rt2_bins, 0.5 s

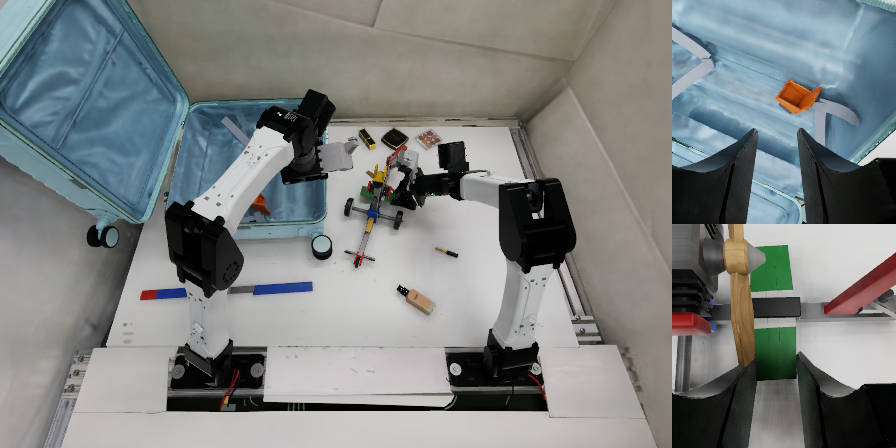R 451 -126 33, 28 81 -51, 94 -33 0, 32. L 414 151 193, 41 3 -91, -90 -15 -41, 34. Camera -115 39 850, 51 0 -86, -1 -100 -1

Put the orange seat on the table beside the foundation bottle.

0 128 128 128 128 128 128 198 130 168 113 138 170 77 163
